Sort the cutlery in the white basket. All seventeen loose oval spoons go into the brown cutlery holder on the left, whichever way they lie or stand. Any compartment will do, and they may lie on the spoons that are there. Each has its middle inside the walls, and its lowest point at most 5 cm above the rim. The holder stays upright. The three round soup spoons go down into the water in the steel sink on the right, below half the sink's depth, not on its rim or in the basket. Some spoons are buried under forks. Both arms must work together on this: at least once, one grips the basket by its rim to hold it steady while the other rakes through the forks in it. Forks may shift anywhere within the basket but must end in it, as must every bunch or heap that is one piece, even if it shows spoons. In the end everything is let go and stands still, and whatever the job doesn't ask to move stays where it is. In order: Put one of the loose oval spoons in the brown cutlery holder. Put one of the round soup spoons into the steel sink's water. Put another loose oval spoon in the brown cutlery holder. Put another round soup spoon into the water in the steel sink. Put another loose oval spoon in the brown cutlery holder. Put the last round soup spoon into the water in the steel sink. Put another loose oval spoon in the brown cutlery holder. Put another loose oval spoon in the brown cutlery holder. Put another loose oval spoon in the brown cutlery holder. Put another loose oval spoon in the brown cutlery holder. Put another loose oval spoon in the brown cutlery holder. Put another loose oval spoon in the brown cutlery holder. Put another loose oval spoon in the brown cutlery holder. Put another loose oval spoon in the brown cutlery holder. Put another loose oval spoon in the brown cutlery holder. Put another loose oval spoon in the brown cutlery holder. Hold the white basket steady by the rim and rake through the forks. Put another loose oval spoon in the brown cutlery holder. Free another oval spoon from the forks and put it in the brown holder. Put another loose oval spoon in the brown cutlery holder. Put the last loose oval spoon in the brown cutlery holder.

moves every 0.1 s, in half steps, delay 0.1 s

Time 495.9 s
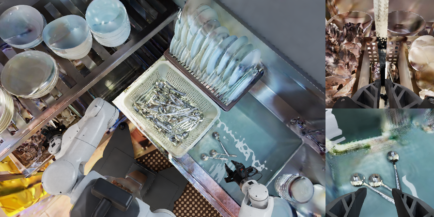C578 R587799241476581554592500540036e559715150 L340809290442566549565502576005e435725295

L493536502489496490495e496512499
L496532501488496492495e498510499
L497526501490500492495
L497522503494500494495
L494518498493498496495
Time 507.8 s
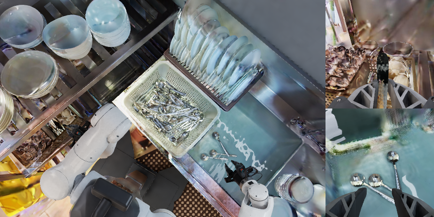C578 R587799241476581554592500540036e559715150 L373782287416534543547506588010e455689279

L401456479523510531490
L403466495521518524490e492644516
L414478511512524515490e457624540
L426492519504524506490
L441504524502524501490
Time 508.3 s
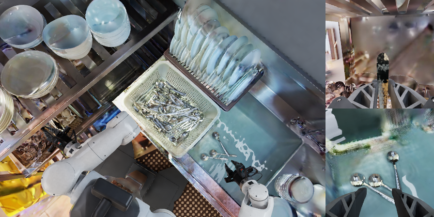C578 R587799241476581554592500540036e559715150 L348774287421509561561500579010e457722280

L452512524498520499490e443570525
L463526521491512490490e450530530
L471536516486504485490
L478544516482498483490
L477552518479496480490
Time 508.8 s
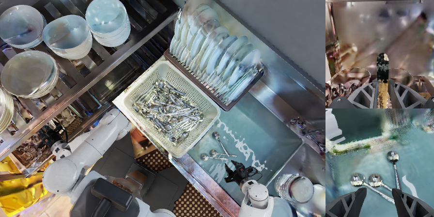C578 R587799241476581554592500540036e559715150 L339783292428524566568501574010e447733286

L478554522480496478490
L477554520480494478490
L481548519482496479490
L483540520485496482490
L482534515487496487490
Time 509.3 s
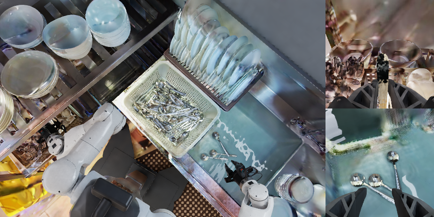C578 R587799241476581554592500540036e559715150 L334797296433549556565502576010e442730290

L487530514489498488490
L488526511489498490490
L488522511491498490490
L492520512494498492490
L491516508494498494490
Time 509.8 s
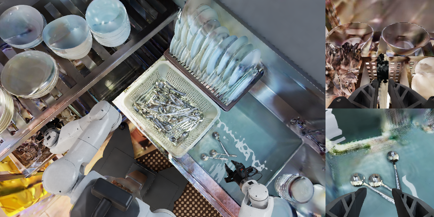C578 R587799241476581554592500540036e559715150 L331804298437560549563503577010e438729293

L494514506494498494490
L494510506496498494490
L498506506
L499502504
hold
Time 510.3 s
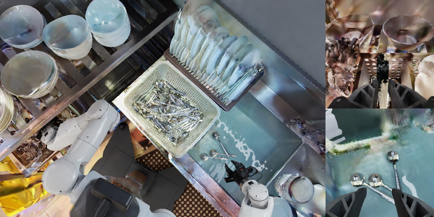C578 R587799241476581554592500540036e559715150 L330807299439564546563503578010e436729293

hold
L500500500500500500514
L500500500500500500513
L500500500500500500510
hold
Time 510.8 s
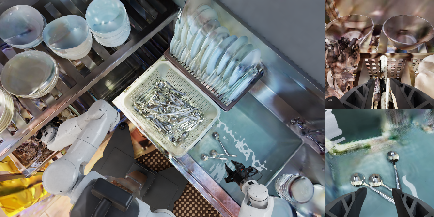C578 R587799241476581554592500540036e559715150 L330807299439565546563503578021e436729293

hold
hold
L526492479502498507500
L550482458504494512500
L577474440502490513500
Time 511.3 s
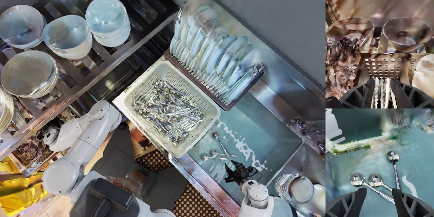C578 R587799241476581554592500540036e559715150 L335805296436561547561504579022e442724291

L590466433501488515500
L608468456496490511505
L615472480494490506505e557372456
L618470508497494503508e530358462
L619474517496494499506
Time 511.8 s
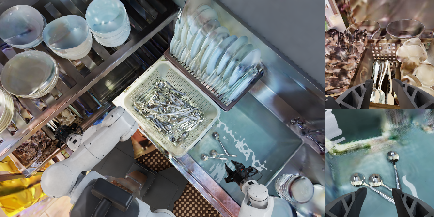C578 R587799241476581554592500540036e559715150 L359798287426555539553511584027e458705280

L621472522496498492507
L620470526499498489505e483380456
L616462524500496487505e455378470
L619460523499492483500
L615452522500488481500
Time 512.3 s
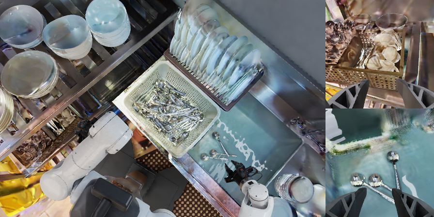C578 R587799241476581554592500540036e559715150 L392788291429563532548511587037e454672268

L613448521499484478500e427410471
L611442521500482475500e416418480
L611440521501478471500
L609438520501478473500
L609438520501480473500
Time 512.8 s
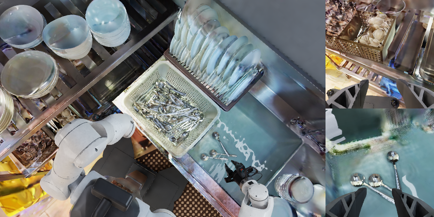C578 R587799241476581554592500540036e559715150 L417775295438576520535504594038e441653259

L611444521501480471500
L613448521501478471500
L619462521501478473500
L624474521501480473500
L625494519500480475500
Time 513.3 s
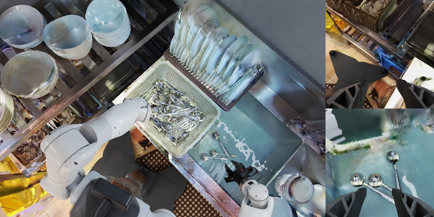C578 R587799241476581554592500540036e559715150 L449762299458590508514498599038e437650256

L625506519499480477500
L621522518499484478500
L620532519499484478500
L618538519498484480500e552552528
L618536519498484480500e551556524
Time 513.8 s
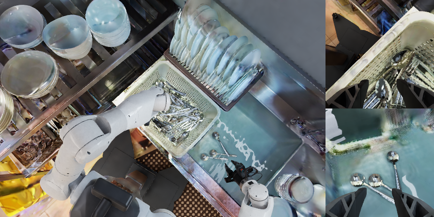C578 R587799241476581554592500540036e559715150 L481768304476597500496499600038e445659264

L607532519499486483500
L599530519501486484500
L578524512500490487500
L556518508499492491500
L530510506499496496500
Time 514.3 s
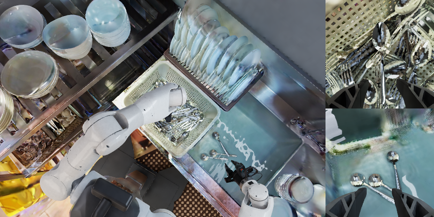C578 R587799241476581554592500540036e559715150 L502774307488599498486500599038e454670269

L508506501
L500502500
hold
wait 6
L504522501501500503479
L508544501501500504479
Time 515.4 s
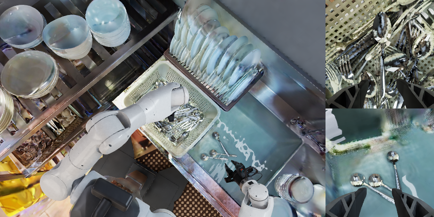C578 R587799241476581554592500540036e559715150 L505776308489599498485500599033e455674270

L509556497499502504488
L510552501499502504500
L506552502
L502554501
L498540499
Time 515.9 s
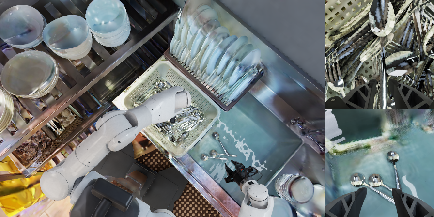C578 R587799241476581554592500540036e559715150 L506791308486599498486500599017e459683273

L498528499
L499516502e494510513
L500512500e494508513
L500504500500500500483
L500500500500500500483
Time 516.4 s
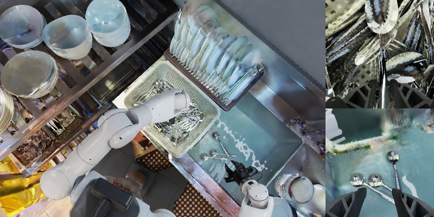C578 R587799241476581554592500540036e559715150 L506795308485599498487500599009e460687274

L500500500500500500491
L502500501500500500491
L502500501500500500491
L500482500
L498464499
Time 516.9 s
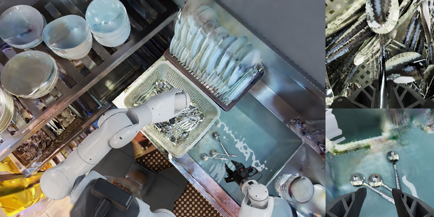C578 R587799241476581554592500540036e559715150 L506795308485599498487500599009e459686274

L486462497
L470472496
L478474497
L493472496
L501450498
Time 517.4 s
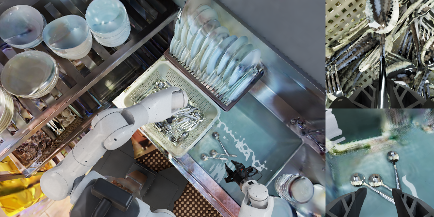C578 R587799241476581554592500540036e559715150 L502786307485599498487500599009e456677272

L497428501
L480410516501510498491
L460404525500520500491
L445416532501524503491
L440432535501528503491
